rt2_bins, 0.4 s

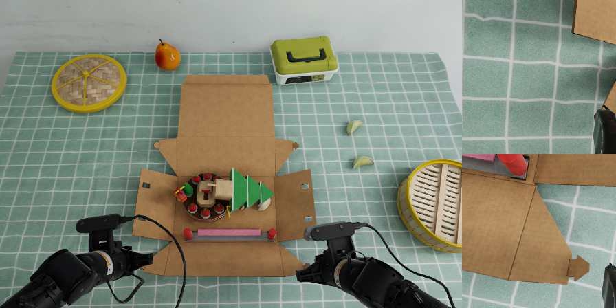R 149 -191 92, 32 13 -94, 18 -98 -8, 2. L 160 204 97, 31 -16 -94, 6 -98 19, 6. Camera 0 -3 851, 47 0 -88, 0 -100 0

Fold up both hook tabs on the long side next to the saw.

0 123 126 125 126 131 121 255 121 132 123 145 123 95 255
